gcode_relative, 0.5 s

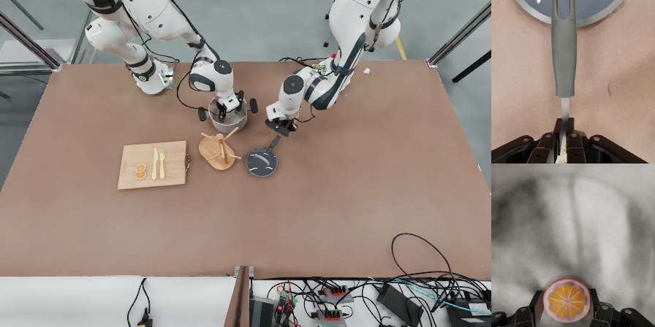R 214 -112 15, -2 -12 -99, 99 -12 0, 55. L 321 207 58, -8 7 -99, -56 -83 -1, 9. Camera 828 27 939, -34 -2 -94, 0 100 -2

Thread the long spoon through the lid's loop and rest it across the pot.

T1 G91 G1 X-0.3 Y1.7 Z0.6 A0.1 B0.2 C0.1 S67.5
T2 G91 G1 X8.0 Y-6.0 Z-4.8 A0.0 B-0.1 C-0.3 S0.0
